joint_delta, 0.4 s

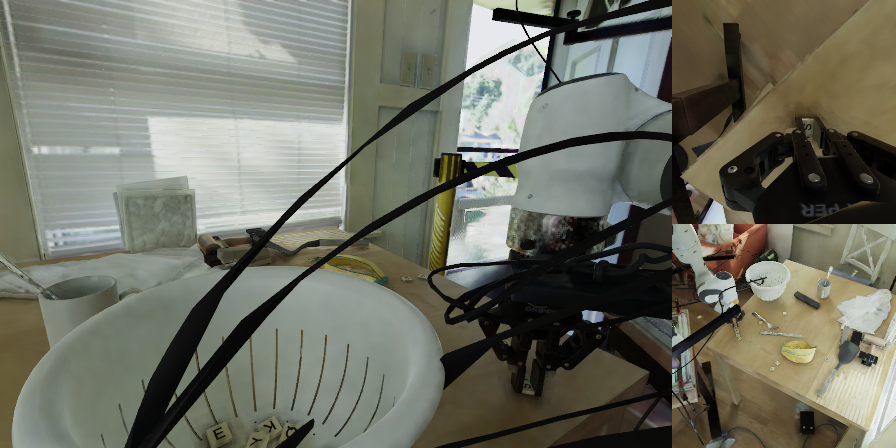R joints 21 12 -9 -163 12 173 91, 346 57 14, -1 0 -100, 100 0 -1, 17. Camera 498 451 291, 23 -95 -23, -97 -24 2

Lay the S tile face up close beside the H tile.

R497500498498499504496487
